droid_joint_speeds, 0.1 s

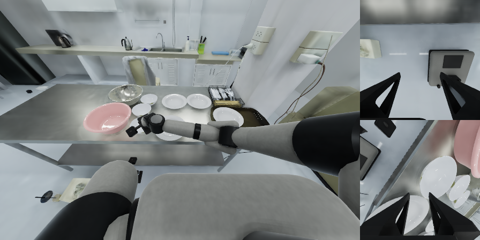R joints -35 -10 -73 -85 -58 37 -69, 459 253 91, 31 28 -91, 68 61 41, 43. L joints 41 35 18 -121 14 66 -14, 253 351 -175, 15 1 -99, 0 -100 -1, 89. Torso joints 654. Base. Camera 67 61 582, 69 -2 -72, 0 -100 2

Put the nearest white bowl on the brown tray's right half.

[0.19, -0.17, 0.01, 0.42, -0.02, -0.21, 0.25, 0.51, 0.00, 0.00, 0.00, 0.00, 0.00, 0.00, 0.00, 0.01, 0.000, 0.000, 0.000, 0.00]
